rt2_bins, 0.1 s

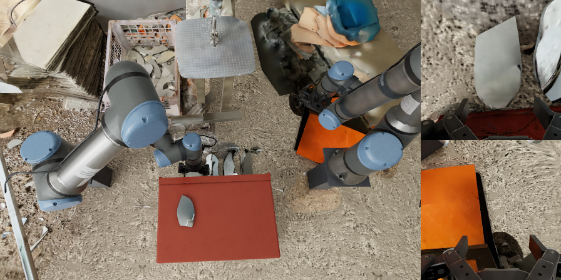R 300 -470 -373, 0 0 -100, 48 88 0, 87. L 10 79 -543, -24 1 -97, -5 -100 0, 88. Camera -257 13 656, 36 -1 -93, 1 -100 1

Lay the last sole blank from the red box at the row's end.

0 128 128 128 128 128 128 0 130 119 153 128 126 132 0
